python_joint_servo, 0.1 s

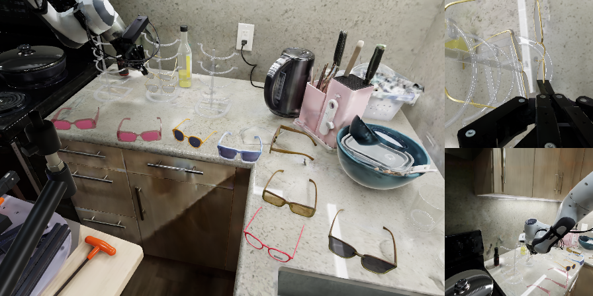R joints 17 46 -16 -94 -27 152 -58, 751 -4 132, 31 -37 -88, -95 -5 -31, 2. Camera -165 -603 613, 75 22 -63, 32 -95 5
arm.servo_j([0.300, 0.804, -0.280, -1.640, -0.467, 2.661, -1.019])
arm.gripper.move(0.002)

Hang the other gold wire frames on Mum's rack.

arm.servo_j([0.300, 0.804, -0.279, -1.638, -0.467, 2.658, -1.020])
arm.gripper.move(0.000)
